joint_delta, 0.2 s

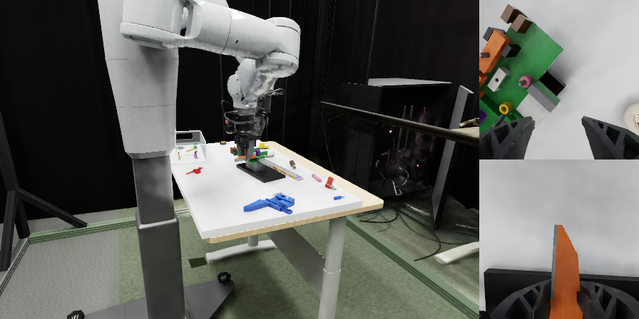R joints -11 -88 -19 -86 -17 -18 68, 320 104 77, 1 1 -100, -26 97 1, 23. L joints -24 -67 77 -75 71 -36 39, 428 230 115, -16 -20 -97, 62 74 -26, 39. Camera -75 -883 422, 33 89 -32, 94 -35 0

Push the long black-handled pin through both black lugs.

R495499496504495498494477 L500500500500500500500501
